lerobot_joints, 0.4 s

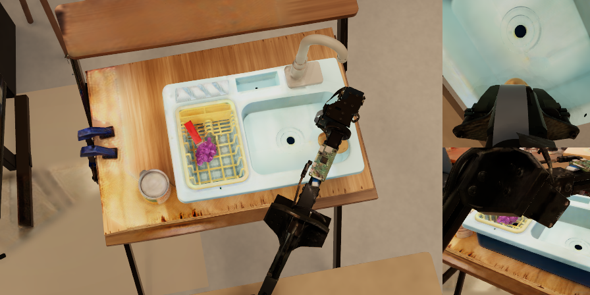R joints -35 38 -37 1 100 -94, 341 -234 80, -21 13 -97, 83 -51 -25, 42. Camera 0 51 1253, 30 -5 -95, -16 -99 0
{"j1.pos": -34.7, "j2.pos": 37.6, "j3.pos": -36.7, "j4.pos": 1.3, "j5.pos": 99.9, "j6.pos": -93.5, "grip.pos": 83}

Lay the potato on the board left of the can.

{"j1.pos": -34.5, "j2.pos": 40.3, "j3.pos": -44.8, "j4.pos": 0.8, "j5.pos": 106.2, "j6.pos": -93.1, "grip.pos": 0}
